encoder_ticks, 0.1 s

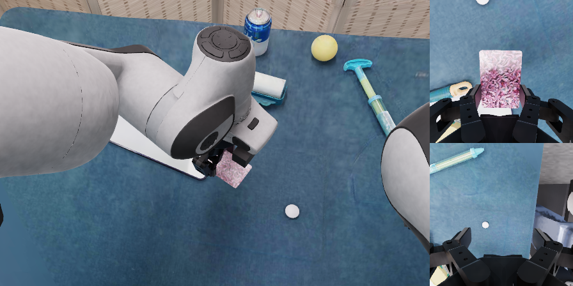R joints 1 -42 -1 -154 0 113 46, 331 -249 323, 2 1 -100, -100 1 -2, 85. L joints 12 14 -38 -133 15 143 40, 462 14 130, 0 1 -100, -84 54 0, 51. Camera 89 1 876, 48 3 -88, 6 -100 0
2054,1575,2042,299,2052,3335,2567,85,2181,2206,1614,533,2217,3679,2500,51

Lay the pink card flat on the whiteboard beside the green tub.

2054,1575,2042,299,2052,3335,2567,85,2213,2236,1648,576,2226,3663,2566,11
